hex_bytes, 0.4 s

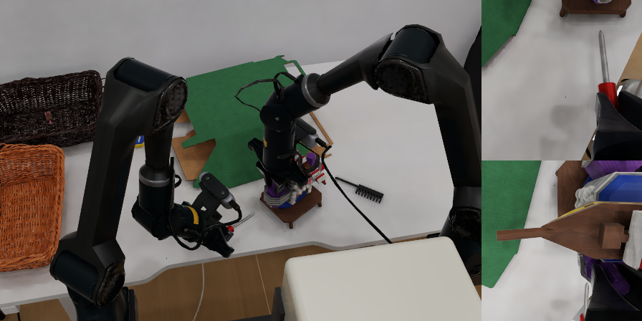R 75 871 659, 0 100 1, 69 0 -72, 17. L -33 922 575, 46 80 38, 65 -1 -76, 16. Camera 989, 0 77 64, 100 0 0

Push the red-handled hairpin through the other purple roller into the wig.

7F97F78008047FF7FBFFF8008218167EF800811FFF
